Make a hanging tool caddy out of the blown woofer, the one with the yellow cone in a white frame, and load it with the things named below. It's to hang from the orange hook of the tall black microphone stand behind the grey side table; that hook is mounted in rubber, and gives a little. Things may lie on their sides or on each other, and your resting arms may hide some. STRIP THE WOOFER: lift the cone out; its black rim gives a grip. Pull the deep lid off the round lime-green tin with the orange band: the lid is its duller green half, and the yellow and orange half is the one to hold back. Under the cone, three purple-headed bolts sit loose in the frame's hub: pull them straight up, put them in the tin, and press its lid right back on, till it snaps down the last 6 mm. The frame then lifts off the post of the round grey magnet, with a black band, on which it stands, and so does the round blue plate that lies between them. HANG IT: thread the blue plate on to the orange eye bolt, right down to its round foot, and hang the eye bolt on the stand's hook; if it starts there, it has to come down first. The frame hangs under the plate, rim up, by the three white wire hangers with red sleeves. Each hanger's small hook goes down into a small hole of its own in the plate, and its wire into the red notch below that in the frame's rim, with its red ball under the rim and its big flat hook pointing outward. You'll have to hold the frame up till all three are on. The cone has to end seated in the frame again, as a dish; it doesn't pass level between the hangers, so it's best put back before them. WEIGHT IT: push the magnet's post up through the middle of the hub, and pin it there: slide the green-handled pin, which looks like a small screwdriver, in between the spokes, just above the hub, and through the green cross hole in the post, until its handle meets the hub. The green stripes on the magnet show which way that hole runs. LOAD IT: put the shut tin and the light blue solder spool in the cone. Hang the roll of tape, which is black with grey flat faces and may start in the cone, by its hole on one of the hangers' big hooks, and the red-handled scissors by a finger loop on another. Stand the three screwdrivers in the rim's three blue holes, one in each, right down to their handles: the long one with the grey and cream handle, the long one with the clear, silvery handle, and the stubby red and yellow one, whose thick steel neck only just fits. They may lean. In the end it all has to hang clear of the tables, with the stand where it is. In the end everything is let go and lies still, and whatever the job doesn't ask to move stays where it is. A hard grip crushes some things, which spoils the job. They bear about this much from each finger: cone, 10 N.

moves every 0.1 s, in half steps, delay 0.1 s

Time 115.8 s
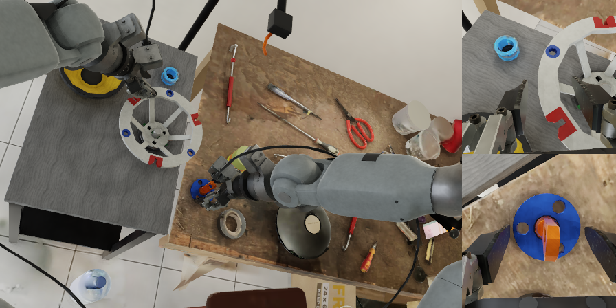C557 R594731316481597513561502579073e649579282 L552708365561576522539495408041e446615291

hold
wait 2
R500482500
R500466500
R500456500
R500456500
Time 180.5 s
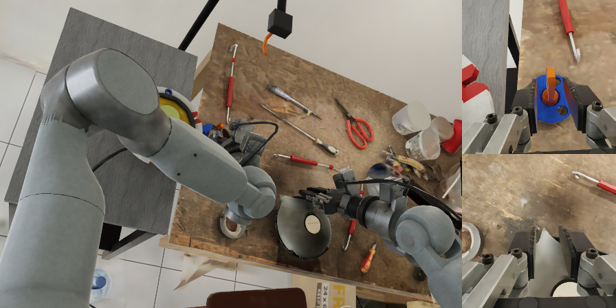C557 R647699315479588542591502542024e694604201 L599721354508571570599500489025e512629311

L502512503
L504514502
L503516501e494530494
L503514501e491534494
L499512498497500499476
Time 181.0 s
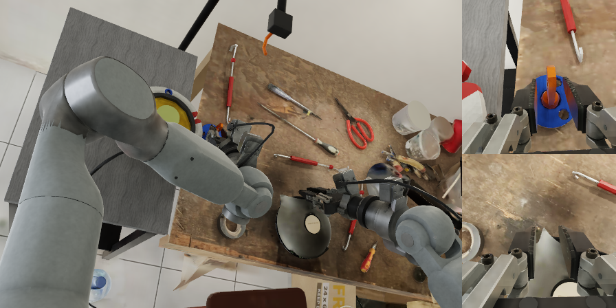C557 R647699315479588542591502542024e694604201 L600725355508570571599499489025e512633310

L500504500500500500476
L503500501500500500486
L503500501500500500495
L502500499500500500495
L502500499500500500495
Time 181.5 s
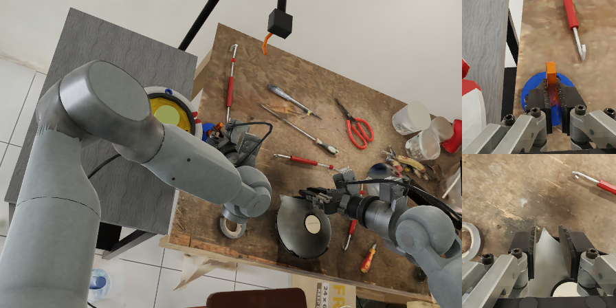C557 R647699315479588542591502542024e694605201 L599725356508570571599499490006e511634310

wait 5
R493504519508488505500 L502472499
R482510536517476508500 L502444499
R483516541519472507500 L512426504501506490495
R483518538519470505500 L519426507500510484495
R485514537517470501500 L516428507500518481495e428484504
R489514535517468497500 L518420506503526477495e411486500
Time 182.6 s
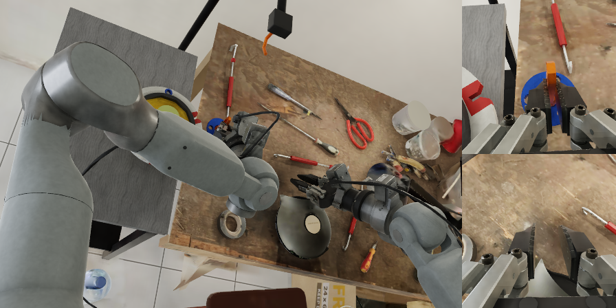C557 R642702324465581548578497563024e694614203 L601713355516570569599493484006e505629311

R494504525512482500500 L507450503501516486495
R497504523509486499500 L495450499504518495495
R491506524511476495500 L490434495506526499495
R490504525510480497500 L480436503507520500495
R493504523509482495500 L470446497507520503495e435468490
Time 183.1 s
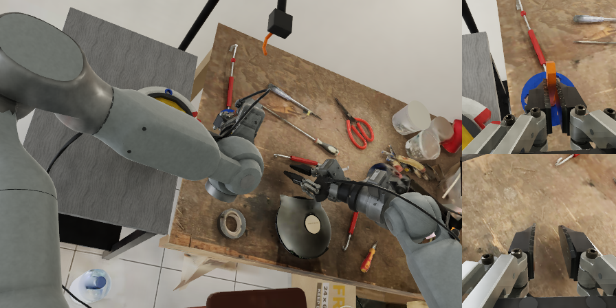C557 R639704330456577547562488577024e693627207 L600699355534567566593487466006e487623311

R490504522509478492500 L456450489507524508495e424464483
R490504522509478492500 L446450496505520509495
R491504524509480492500 L448450492504520507495
R491506524509480492500 L444454489504520507495
R488506523509478492500 L438456491504518507495
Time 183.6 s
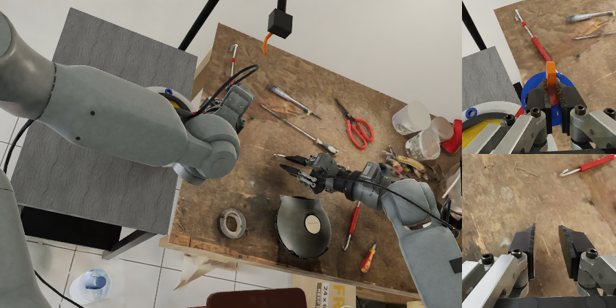C557 R636706335453576545545477586024e692636213 L589689353541568561585494448006e469613306

R490504522508478490500 L439454488503516505495
R491504524507480489500 L439454488503514505495
R490504525507480489500 L442454489501514506495
R488504523505478490500 L442454489499514503495
R488506523505478490500 L440452490500510500495
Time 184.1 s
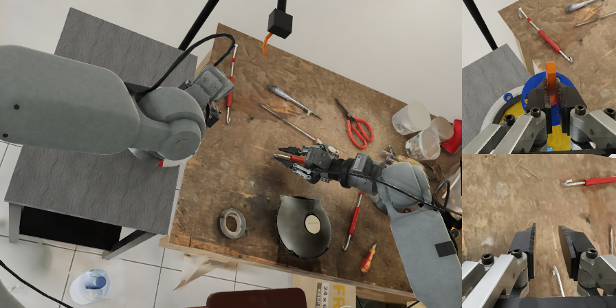C557 R633708340452578540524468592024e689642221 L573679349546570554577499436006e451604295

R490504525507480489500 L438454491500508500495
R486508527507474484500e490506548 L465470493500506500495
R484508531507470481500 L488486503
R484508535506470480500 L502496499
R484508535506470480500 L503496501e503482501
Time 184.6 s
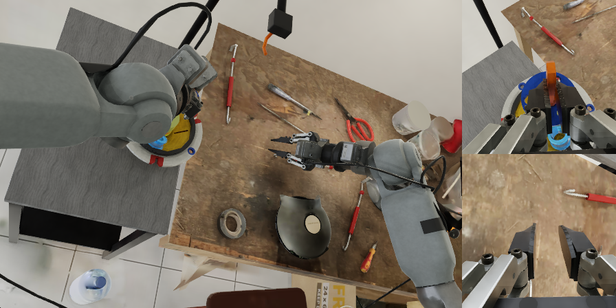C557 R630710346455583534496461592024e686646233 L564673347548571551574499433006e440601285

R482506539507470477500 L503496501e504480500
R485508537507470477500 L500494500
R480506536505470478500 L500494500
R484508535504472476500e477482563 L501496502
R482506536504470476500e477474563 L501496502
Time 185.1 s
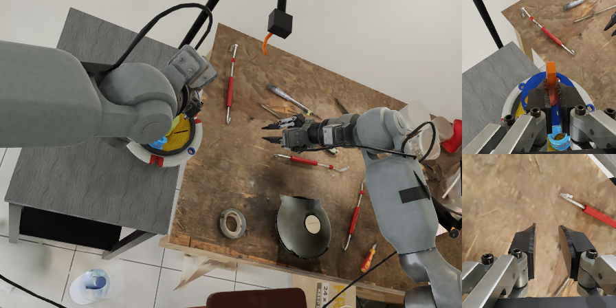C557 R626713354465590527463460584024e679647249 L564673347548571551574499432006e441599285

R487508536505470474500 L500496500
R486508534504472472500 L500496500e504482500
R482508532503472475500 L501496502e504480500
R481506535503472475500e469470556 L503496501
R486508534502474473500e471462555 L503496501
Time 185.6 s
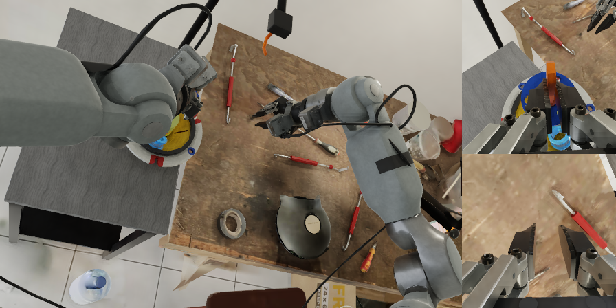C557 R622715363480595523434470569024e671643264 L564673347548571551574499432006e441597285

R488506533504472472500 L501494502
R488506533504472472500 L501494502
R485508533504474472500 L501496502
R482506532504474472500e460462550 L500496500
R485506530501474471500e459454548 L500496500e502486499
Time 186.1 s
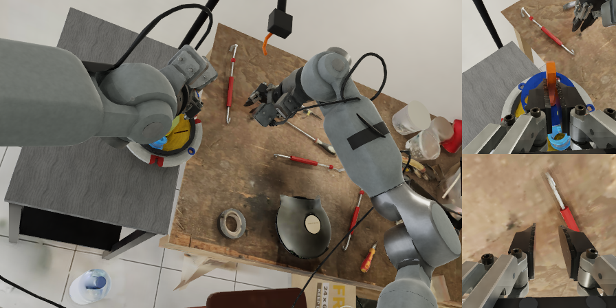C557 R618718371499597524414487549024e662638276 L564673347548571551574499432006e442596285

R494504532502472468500 L501496502e504484500
R489504532503474470500 L503496501
R487506529502476473500 L503494501
R492504517501484483500e472464527 L501494502
R495504515501486486500e475458525 L501496502
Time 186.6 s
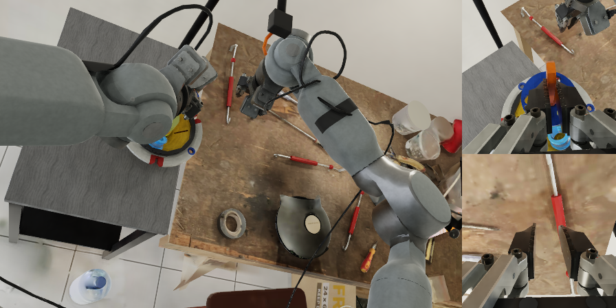C557 R614719378516595528404508527024e651631286 L564673347548571551574499432006e442595285

R505498520502486480500 L501496502
R493502519501484483500 L501496502
R495502510501490490500 L501496502
R498502508501494490500e481476514 L501496502
R497500511501492490500e477470516 L501496502
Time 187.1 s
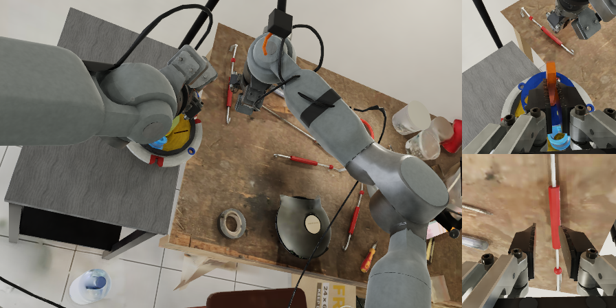C557 R613720382525592531404520517024e645626290 L564673347548571551574499432006e442594285

R496498512500490488500
R502500511500492488500 Le503488501
R499502510501492490500 Le504488500
R496502509501492490500
R498502504501496495500e485480509
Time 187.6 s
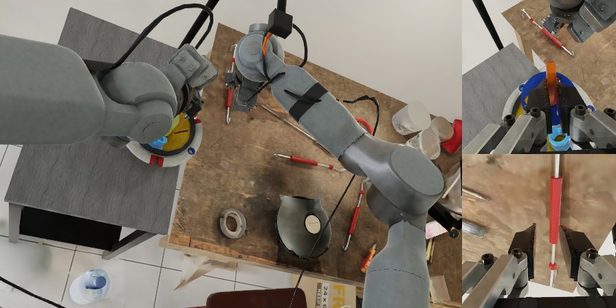C557 R613720384531589534405529510024e640623293 L564672348548571552574499432006e442593285

Re491480505
R507496503
hold
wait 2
R501518502
R502534503
